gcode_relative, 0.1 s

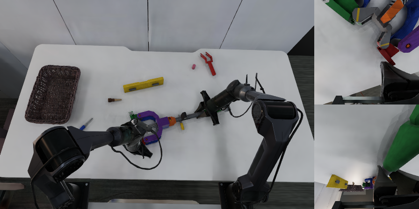R 337 -208 23, -12 51 -85, -97 -26 -2, 21. L 172 85 36, -1 1 -100, -51 -86 0, 0. Camera -9 15 903, 41 -3 -91, -1 -100 3

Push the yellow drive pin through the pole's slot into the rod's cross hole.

T1 G91 G1 X0.0 Y0.0 Z0.0 A0.0 B0.0 C0.0 S0.0
T2 G91 G1 X0.0 Y0.9 Z1.4
